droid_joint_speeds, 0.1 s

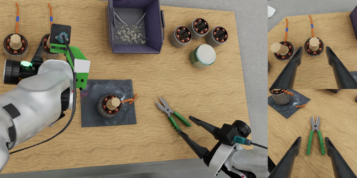R joints -47 -62 111 -12 65 -24 -31, 203 -151 59, 68 56 -48, 63 -77 -1, 40. L joints -77 36 -110 8 -114 39 -14, 370 132 100, 78 -9 -62, -11 -99 0, 40. Camera 161 202 712, 18 -33 -93, -10 -94 32

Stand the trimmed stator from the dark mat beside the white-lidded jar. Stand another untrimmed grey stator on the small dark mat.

[-0.39, 0.50, -0.10, 0.00, 0.06, 0.00, 0.70, 0.00, 0.00, 0.00, 0.00, 0.00, 0.00, 0.00, 0.00, 0.00]
